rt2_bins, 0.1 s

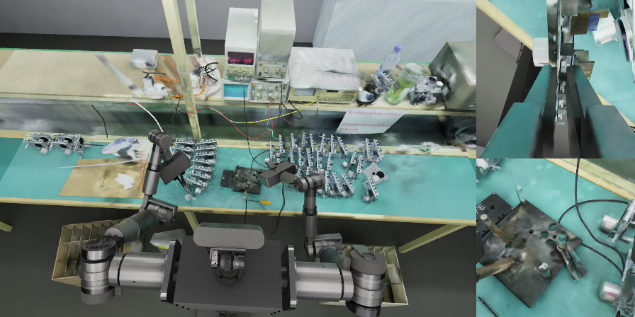R 526 -125 198, 61 40 -69, 55 -83 0, 80. L 453 272 136, -27 -28 -92, 72 -69 0, 5. Camera -120 -31 1351, 51 3 -86, 6 -100 0

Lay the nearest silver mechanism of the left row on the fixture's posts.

0 128 128 128 128 128 128 0 128 128 146 123 121 131 255
